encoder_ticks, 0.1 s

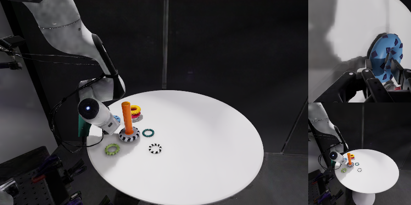R joints -1 31 14 -135 131 150 -81, 488 195 32, 42 58 -70, 41 57 71, 37. Camera 195 -488 541, 59 65 -48, 74 -68 -1
2042,2400,2212,517,3536,3751,1126,37

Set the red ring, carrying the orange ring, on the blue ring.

2033,2382,2213,499,3522,3746,1136,36
